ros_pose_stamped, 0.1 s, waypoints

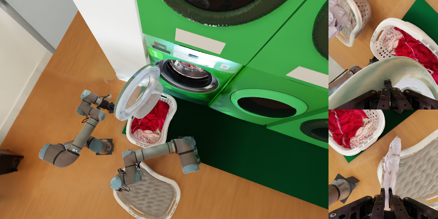R -240 128 558, 8 3 -100, -86 -51 -8, 9. L 283 198 548, -32 -72 -61, 82 11 -57, 0. Camera -100 -190 2087, 24 -1 -97, -3 -100 0
right_pose: {position: {x: -0.2395, y: 0.1275, z: 0.5583}, orientation: {x: -0.868, y: 0.496, z: -0.025, w: 0.034}}
right_gripper: {position: 0.0091}
left_pose: {position: {x: 0.2826, y: 0.1982, z: 0.5481}, orientation: {x: 0.505, y: 0.741, z: -0.436, w: 0.078}}
left_gripper: {position: 0.0000}

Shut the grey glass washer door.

right_pose: {position: {x: -0.3489, y: 0.1510, z: 0.5383}, orientation: {x: -0.906, y: 0.421, z: -0.018, w: 0.033}}
right_gripper: {position: 0.0000}
left_pose: {position: {x: 0.2094, y: 0.1005, z: 0.5381}, orientation: {x: 0.645, y: 0.613, z: -0.431, w: 0.149}}
left_gripper: {position: 0.0003}
